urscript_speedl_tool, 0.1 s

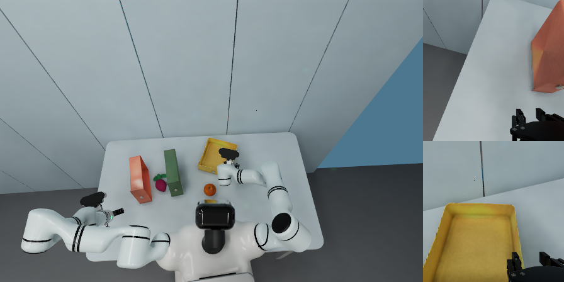R 106 1272 628, 17 80 58, 96 0 -27, 41. L -459 1216 343, -4 93 36, 94 -9 34, 29. Camera 1371, -1 85 52, 100 1 0

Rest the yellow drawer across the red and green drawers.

speedl(in_tool([-0.001, -0.004, 0.005, 0.00, 0.00, 0.00]), a=5) # right
rq_move(92) # right
speedl(in_tool([-0.018, -0.024, -0.001, 0.07, -0.08, 0.09]), a=5) # left
rq_move(131) # left
